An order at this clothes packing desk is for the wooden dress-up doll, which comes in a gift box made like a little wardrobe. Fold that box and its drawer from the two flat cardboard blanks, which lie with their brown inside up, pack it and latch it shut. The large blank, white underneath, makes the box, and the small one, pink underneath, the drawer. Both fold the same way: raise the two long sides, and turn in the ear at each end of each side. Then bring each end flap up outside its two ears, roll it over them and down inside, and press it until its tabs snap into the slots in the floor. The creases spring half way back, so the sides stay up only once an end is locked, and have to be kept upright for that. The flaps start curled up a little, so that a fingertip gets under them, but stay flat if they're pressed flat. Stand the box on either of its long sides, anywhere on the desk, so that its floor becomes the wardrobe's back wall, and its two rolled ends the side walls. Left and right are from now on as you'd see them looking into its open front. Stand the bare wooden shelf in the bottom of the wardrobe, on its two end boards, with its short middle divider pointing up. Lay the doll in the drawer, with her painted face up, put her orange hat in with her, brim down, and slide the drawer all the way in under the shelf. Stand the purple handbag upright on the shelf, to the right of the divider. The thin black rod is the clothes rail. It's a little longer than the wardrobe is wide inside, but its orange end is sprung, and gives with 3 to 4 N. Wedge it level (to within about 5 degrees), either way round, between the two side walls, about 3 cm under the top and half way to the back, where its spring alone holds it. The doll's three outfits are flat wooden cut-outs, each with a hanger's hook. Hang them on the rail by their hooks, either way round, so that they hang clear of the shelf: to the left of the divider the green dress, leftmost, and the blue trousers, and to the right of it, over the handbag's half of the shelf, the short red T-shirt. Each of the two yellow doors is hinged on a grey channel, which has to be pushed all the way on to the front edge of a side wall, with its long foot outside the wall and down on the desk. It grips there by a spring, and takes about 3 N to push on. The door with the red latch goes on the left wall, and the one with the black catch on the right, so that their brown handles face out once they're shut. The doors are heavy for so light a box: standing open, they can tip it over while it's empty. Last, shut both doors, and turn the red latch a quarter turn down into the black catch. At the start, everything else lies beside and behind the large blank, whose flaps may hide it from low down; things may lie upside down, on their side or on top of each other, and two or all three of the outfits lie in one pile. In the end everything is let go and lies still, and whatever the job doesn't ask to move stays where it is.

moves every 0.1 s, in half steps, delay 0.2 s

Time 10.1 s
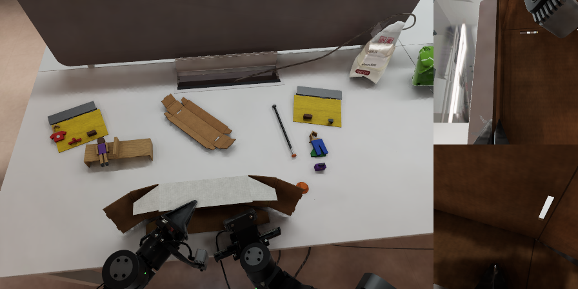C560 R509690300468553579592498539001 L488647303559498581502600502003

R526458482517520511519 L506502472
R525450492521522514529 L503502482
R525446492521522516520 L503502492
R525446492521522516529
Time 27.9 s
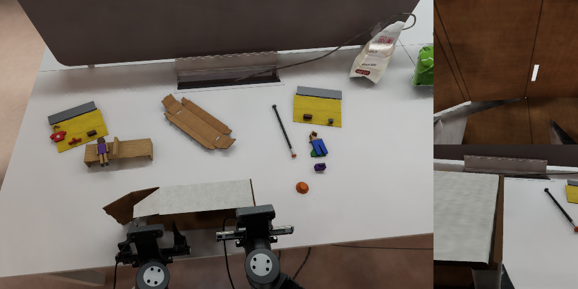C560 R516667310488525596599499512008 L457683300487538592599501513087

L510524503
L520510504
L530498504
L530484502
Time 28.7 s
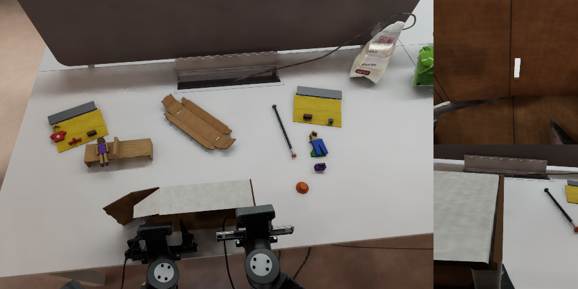C560 R516667310488525596599499512008 L462685302488538592599502512087

L538474501
L542478501
L546482502498506496500
L521470462498510496486
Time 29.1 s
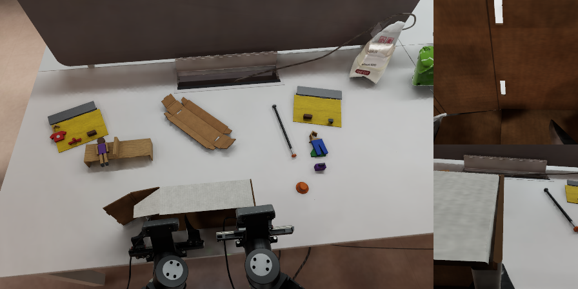C560 R516667310489525596599499512008 L466679302486537592599503514087

L492456423498514498486
L468432431500514498474
L460420455500514498481
L454410476500516500470
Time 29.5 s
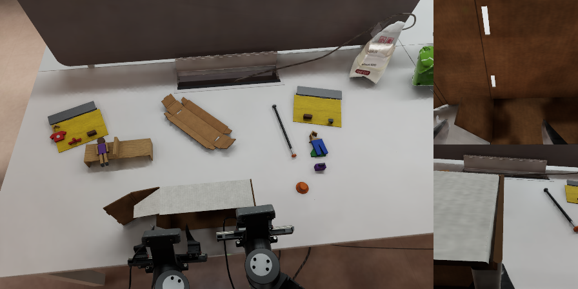C560 R516667310489525596599499512008 L467672294492537592600501508070

L453408484498518504479
L456418498496518506473
L461428509496520506482
L476464552496514504490
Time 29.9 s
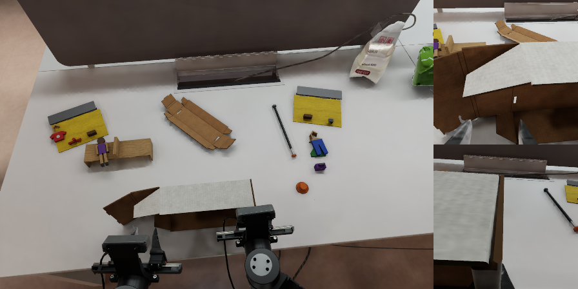C560 R516667310489525596599499512008 L458653290500535593600499501034

L490492592498510502500
L510528567500508500500
L524540528506508499500
L536550507506506499500
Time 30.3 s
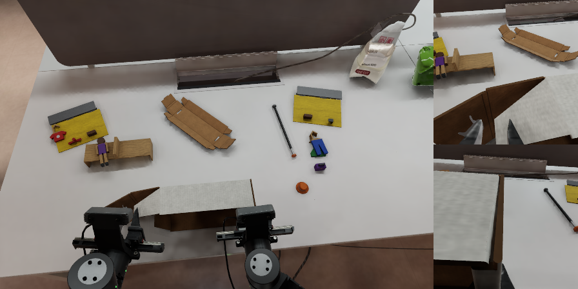C560 R516667310489525596599499512008 L452650300503540592600501497020

L544550506506504497500
L499536490514514495508
L452524472523526492508
L430512468527534492512
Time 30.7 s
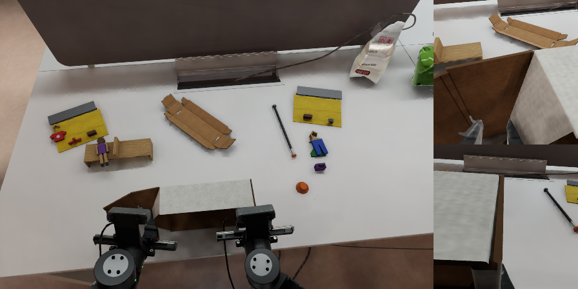C560 R516667310489525596599499512008 L456662301506539592600502493021

L438500469529542492508
L437490489522552496505
L433482505516558499500
L435480513512564501500
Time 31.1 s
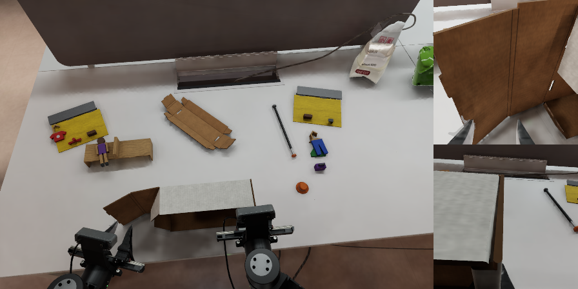C560 R516667310489525596599499512008 L441668296522530593597498477034

L433492508506566500500
L469500534502552500500
L505500561502540500500
L534498569502532500500
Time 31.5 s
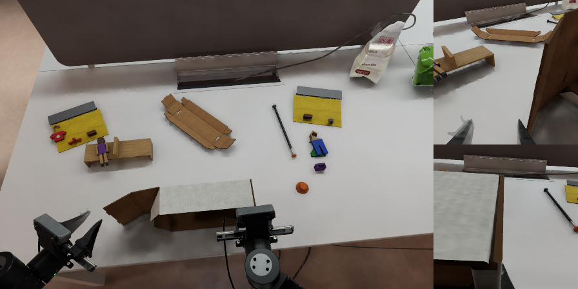C560 R516667310489525596599499512008 L426666301551525583585500448035

L543496564502526498500
L569496542500526498500
L586494527502524498500
L596496506502520498500
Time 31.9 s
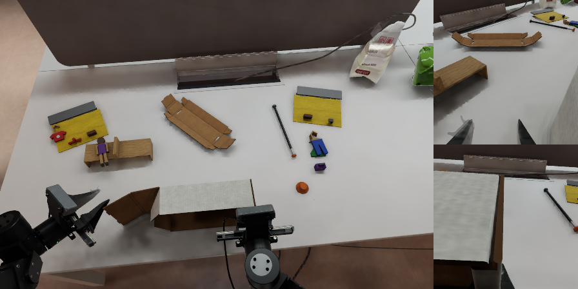C560 R516667310489525596599499512008 L431666313564525572575500434035

L593496492502514498500
L564492473502508498500
R492500497 L536490459
R492500497 L524488454504494500500
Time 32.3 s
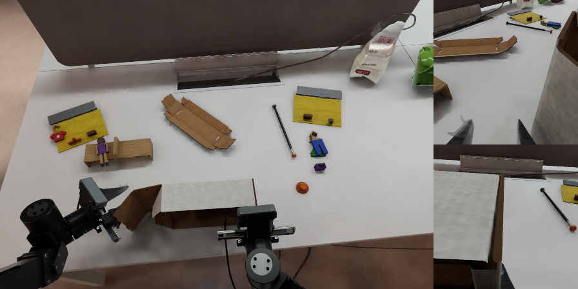C560 R517667310490525596599499510008 L449667314572526564567499426035

L530488450506490499500
L540488457506482499500
L541486465506476499500
L542484477506472497500
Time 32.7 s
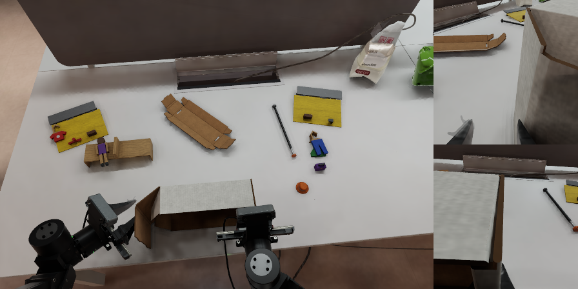C560 R516667310489525596599499512008 L454668305568527569571499430035

L544484484504472496500
L527484494504482496500
L512484499504494496500
L508484501506502497500
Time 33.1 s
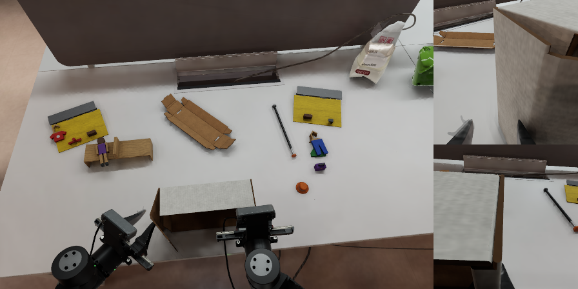C560 R516667310489525596599499512008 L460668300553527580583500444035

L508486499506504497500
L508486499506506497500
L508488497504506498500
L508492497502506498500
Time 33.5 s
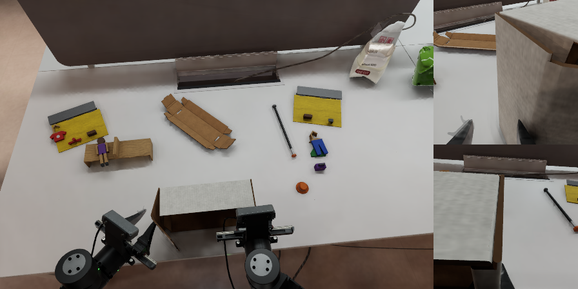C560 R516667310489525596599499512008 L460667301551526582585500447035

L508494497
L506496499
L506496499
L504498498
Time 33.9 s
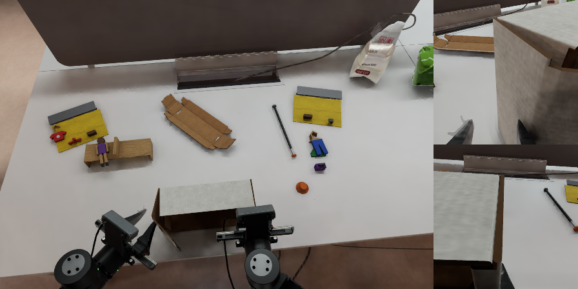C560 R516667310489525596599499512008 L461666301552525581584500446035

L502500500
hold
hold
hold
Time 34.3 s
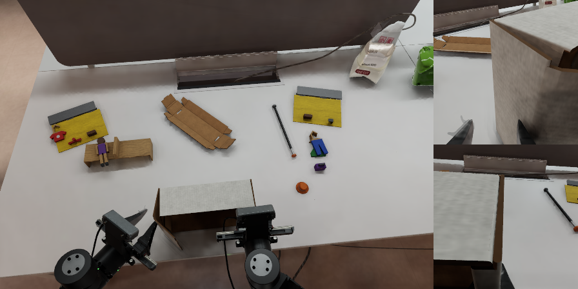C560 R516667310489525596599499512008 L461666300553525581584500445035

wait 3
L500500480500500500505
L499500462500500500505
L509502467500498500509
L517502483500496500507
L536500505500494500506
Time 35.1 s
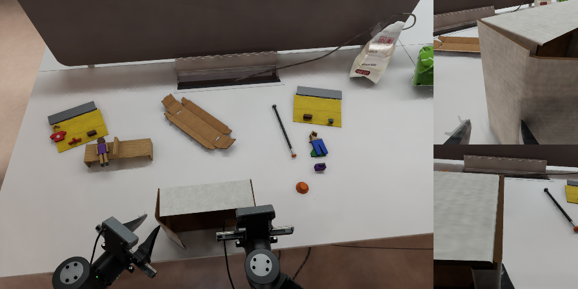C560 R516667310489525596599499512008 L462666297555524580583500444039

L547500518500492500500
L531502519500490502500
L502502520500478502500
L490502523500468500500
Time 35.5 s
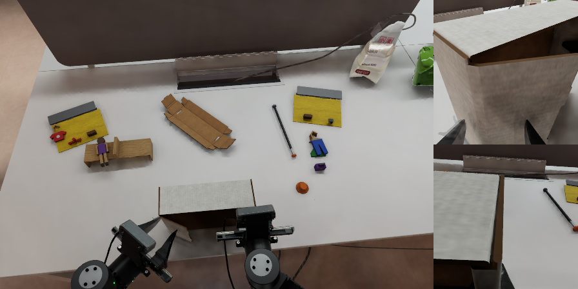C560 R516667310489525596599499511008 L472665295557524579581499442047

R496500500 L488502525500462500495
R494500500 L486502527500460500495
R494500500 L482502527500458500492
R492500499 L480502526500456500494
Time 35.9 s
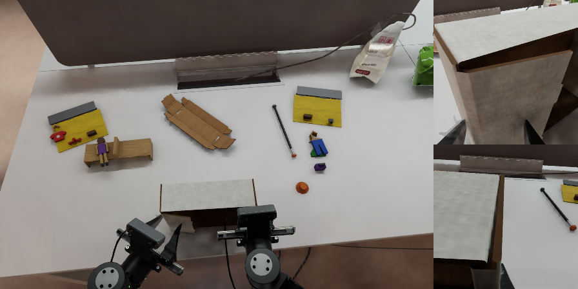C560 R517667310491525596600499510008 L473666298544524586589500455045

R490500497 L478502526498454500491
R490500497 L476502526498452500493
R490500497 L474502526498452502490
R492500499 L474502524500454502493
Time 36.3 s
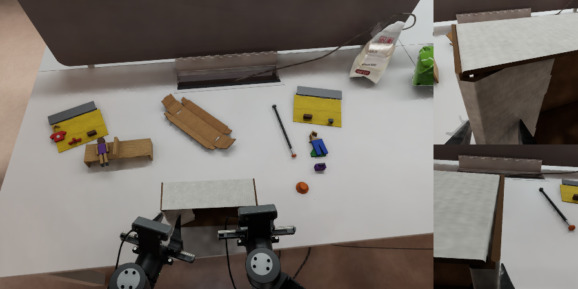C560 R518667310491525597600499509008 L471666302523524594597500476036

R494500500 L477502516500468502500
R494500500 L479502514500472500493
L479502516500468500493
L483502513498470502500
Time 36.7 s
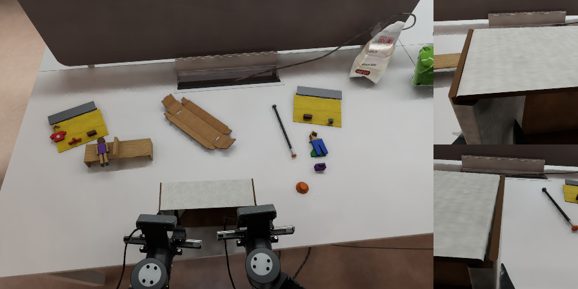C560 R517667310489525596599499511008 L469665306503524597600500497027

L479502508498482502477
L475504506500492502477
L484502505500496500487
L490502503500498500489
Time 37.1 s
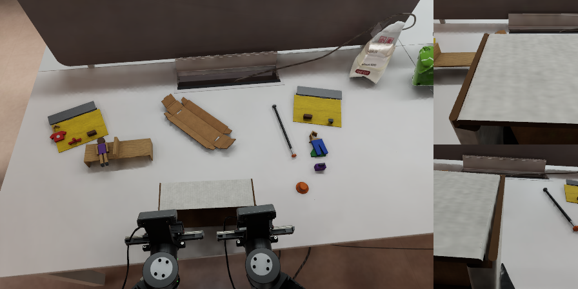C560 R516667310489525596599499512008 L466665307490524597599501510012

L490502503500496500492
L490502503500496500492
L490502503500496500492
L490502501
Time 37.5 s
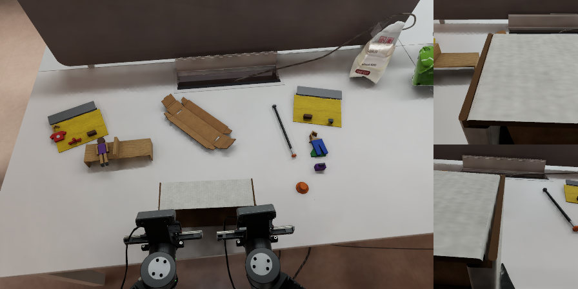C560 R516667310489525596599499511008 L466665307490524597600500510009

L492502501
L492502501
L492502501
L492502501
L494502501
L494502500
L494502500
L494502500
L494502500
L496502500
L496502500
L496502500
L496502500
L496502500
R500502498500500500518 L496500500
R500500498500500500518 L496500500
R506500500500504498514
R523496508502514498500 L506502499
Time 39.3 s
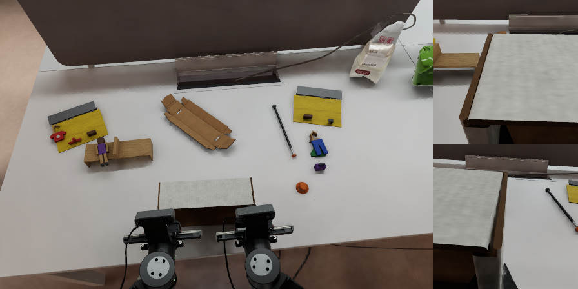C560 R514667309485525596599500515018 L465665308490524597599499511009

R525496508502514498500 L506502499
R521496508502512498500 L504502498
R514498505502508498500 L504502498
R509500467 L504502498
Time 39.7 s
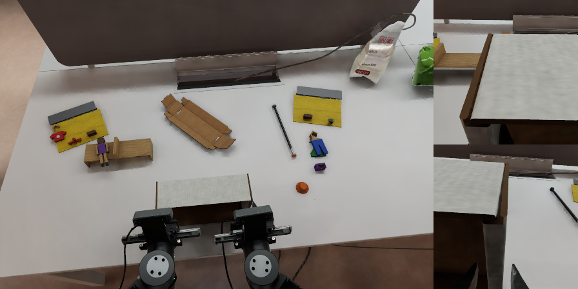C560 R515667309486525596599499514026 L464665308488524596599499512009

R508500430 L504500498
R507496410 L504502498
R509492410502502504500
R508496447
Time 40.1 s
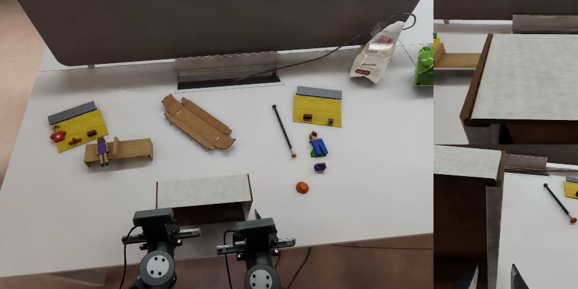C560 R516668301488526596599497513026 L464665308488524596599500512009

R508498481
R506500499 L478460496
R504500498 L456418494
L428402494
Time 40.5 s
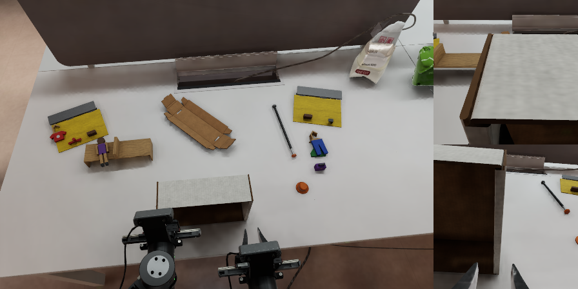C560 R517667292488525596599498513026 L464665308489524596599500511009

L414414491
R496506544489488489507 L407430488
R491510588480474476507 L405432488
R483516609474462470510 L403432486
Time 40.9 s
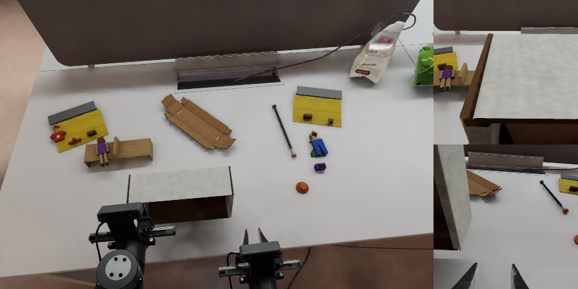C560 R517667293488526596599498513028 L450649305489525596599500512009

R479522607473456468507 L403432484502502502492
R477524604470454471511 L405430486
R479526603470454475508 L407424486
R480526601471454484510 L446448494
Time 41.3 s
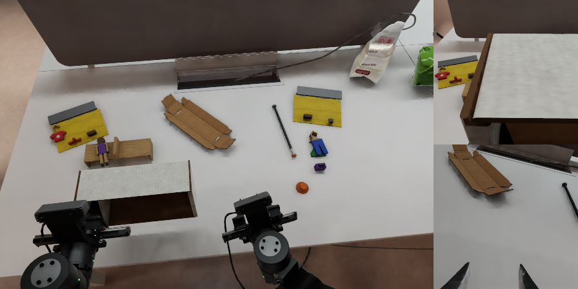C560 R516669314476542587594487532040 L430637302488525596599500513009

R480526599473454488507 L486474499
R480524597474454494511 L504488502
R480522597476454500508 L498484504
R480522597477454506511 L498480504506500500492
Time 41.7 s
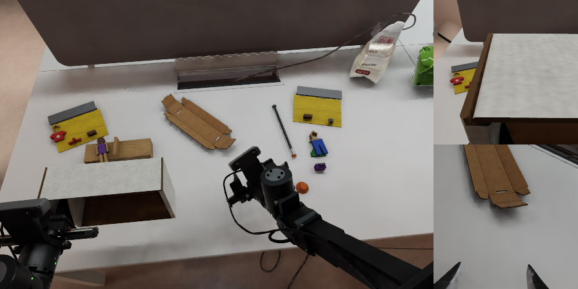C560 R513674334460559571582487557054 L421632301489527596599500512009

R480520595479456510507 L498480504506500500492
R484514549485470507500 L498482504506500500492
R490508505492484503500 L498488502
R487500489498490502500 L498490502
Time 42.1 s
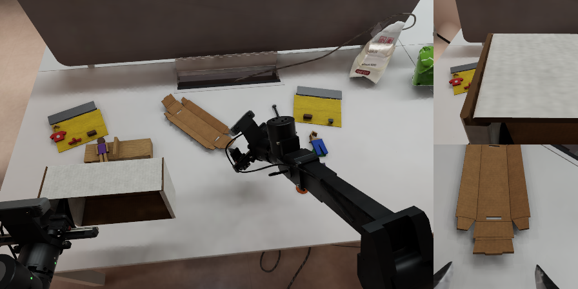C560 R511677354443564551567499575065 L421631301489526596599500511009

R488494495502494502500 L500494502
R494494498 L500496500
R494494500
R494496500
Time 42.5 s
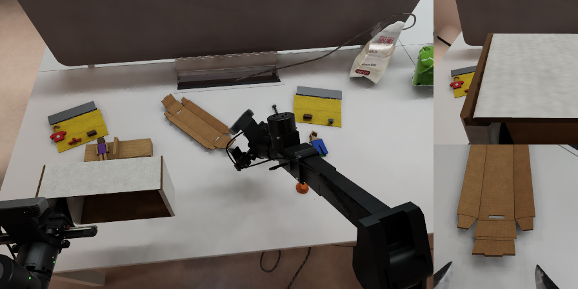C560 R510678354441566548564501577065 L421630301489524596599500511009

R496496500
R498496500
hold
hold
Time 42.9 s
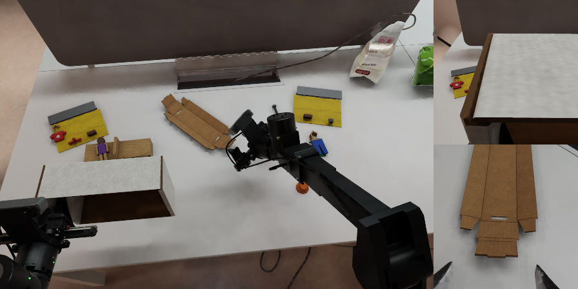C560 R509678353440565547563501578065 L421629301489524596599500511009

hold
R491514509
R483530515
R478542518
R481546516
R487534517
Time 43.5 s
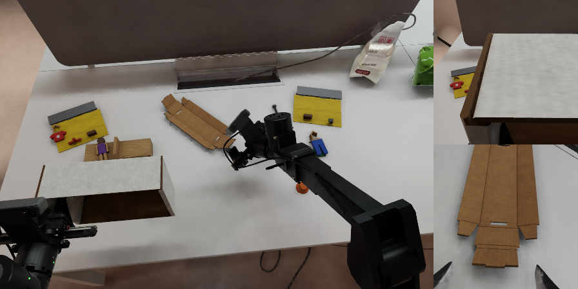C560 R507681355439564547562501579065 L421629301489524596599500511009

R491526515
R497516510
R501508506
R504504504498502500469
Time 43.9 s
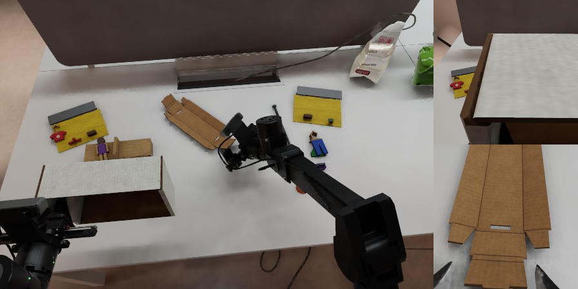C560 R504687357439565546561501579065 L421629301489524596599500511009

R504504502498502500469
R504506500498502500481
R504508498498502500490
R504508500498502500491
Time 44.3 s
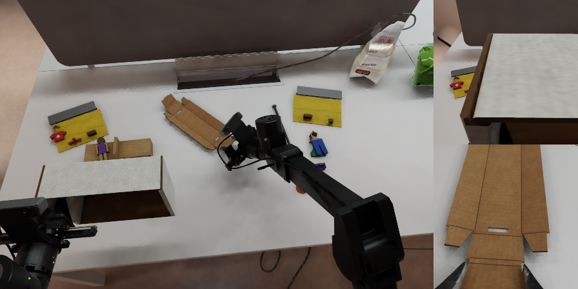C560 R503687358439564547561500579044 L421629301489524596599500511009

R504506500498502500491
R507504458
R511502417
R508492398
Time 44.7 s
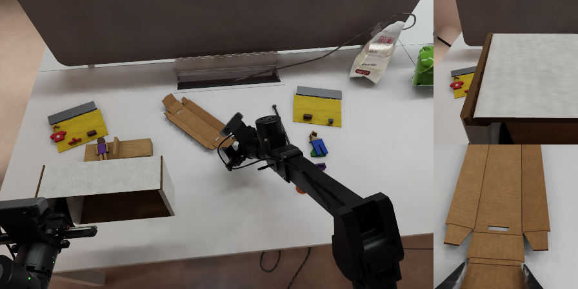C560 R504688357439565546562501579044 L421629301489524596599500511009

R504486400
R506486402
R508486404
R518488407504486500490 L527522532
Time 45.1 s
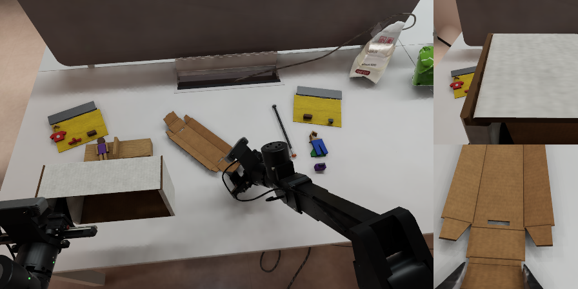C560 R507689336440566545562502579044 L421629301489524596599500511008

R529486412506470500490 L553544565
R540488411506448502490 L568552580
R543492411506436500490 L565542582506496497492
R538496407504426500490 L563536582508494495492
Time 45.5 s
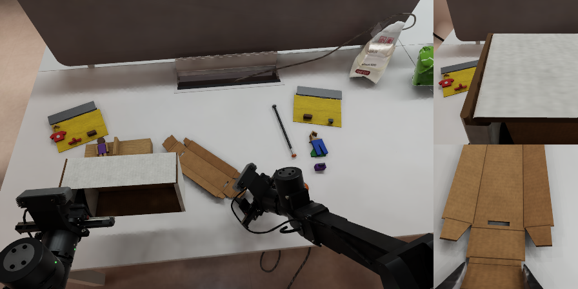C560 R512688318435566538553503585044 L428637309490527596600502509008

R530500400502424500490 L563540582508496495492
R522498403500426500490 L564542580506496497492
R516496409502430502490 L564542580506496497492
R507500436500452504490 L566544580506498497492
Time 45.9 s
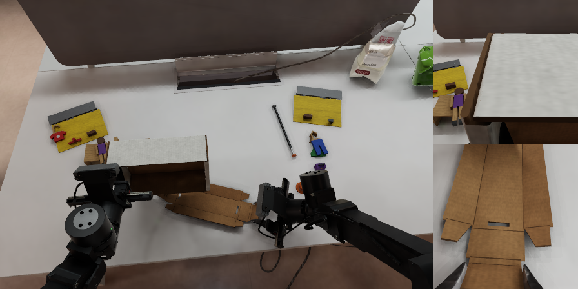C560 R520688302425566510514502599044 L441647325490527596599501510008

R501502460498474504490 L566546578504498496492
R497498484500490504490 L566548578
R497494490500496504490 L566548578
R497496492 L538538545
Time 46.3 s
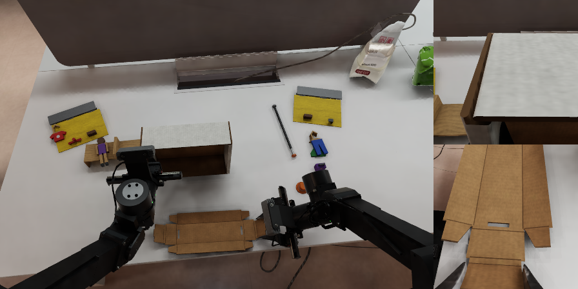C560 R522688292425566491489501599044 L455657341489525596599501511008

R497496492 L511528513
R497494494 L496518502
R497494494 L496516502504496496492
R497496494 L496512500502498498518
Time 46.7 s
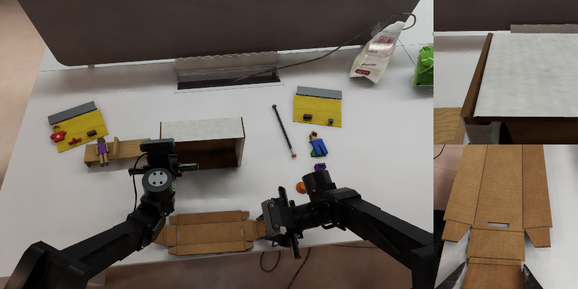C560 R522688292425566491489501599044 L462665348490525596599501511008

R499496494 L496508498500498500518
R498498496 L498508496500498500514
L498508496
L498508496
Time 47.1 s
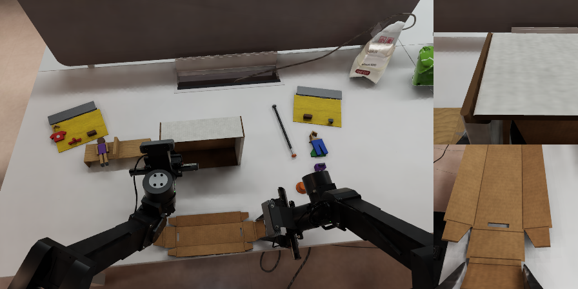C560 R522688291424565490488501599044 L462666349489523597599500511024

L498510496
L498508498
L500504498
hold
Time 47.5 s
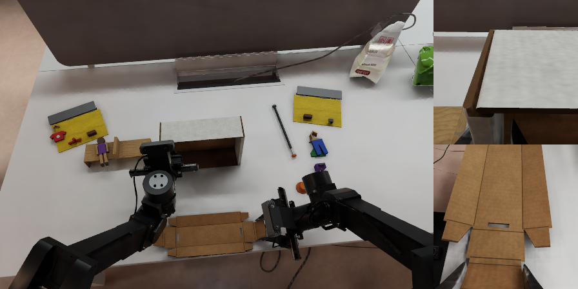C560 R522687291424565490488501599044 L461666349488523597599500512025

hold
hold
hold
R500500500500500500519 L503496458
R500500500500500500519 L507490414
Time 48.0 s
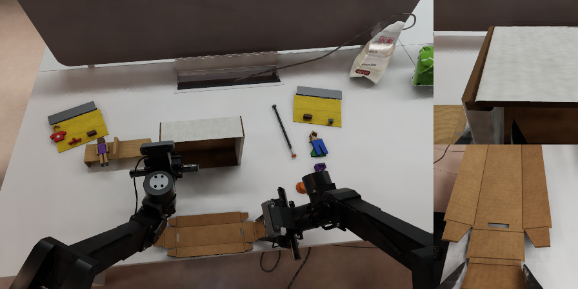C560 R522687291424564490488501599044 L461667349488524596599500512025

R489468493506500499511 L517486411491514513500
R477438486514500495500 L518486429482528523500
R448450474533504489494 L519506441469542538495
R427484462547508484494 L523526444460552545495
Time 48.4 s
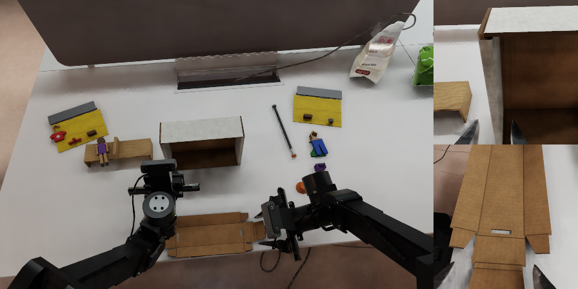C560 R520683290424564491487498599062 L463666334492527596600505507025

R415498463558512481491 L525532442458560547493
R414490475562516483494 L525534438458564545495
R448488500541516491500 L526534432459568539494
R484492519520512498500 L528534430459572533500
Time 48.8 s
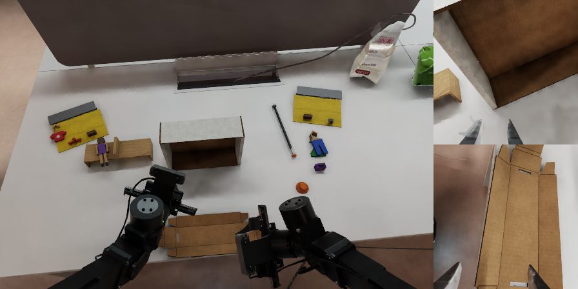C560 R508680281430571506484476596053 L467668325509545589595524478020

R504498524508510499500 L530530428462574523494
R503498516504506498500 L529530422462576517495
R501498512504506500500 L529530418463578509495
R501498512504506500500 L531528414462580499500
